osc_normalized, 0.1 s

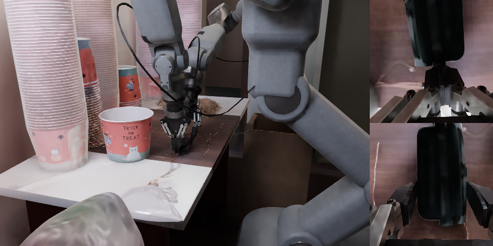R 273 49 22, 0 53 -85, 100 0 0, 54. L 270 129 14, -1 -13 -99, -100 0 1, 0. Camera -46 1098 428, 27 -91 -30, -96 -29 0

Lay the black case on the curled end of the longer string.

[0.002, 0.000, -0.007, 0.000, 0.000, 0.000, 0.24, 0.000, 0.000, 0.000, 0.000, 0.000, 0.000, 1.00]
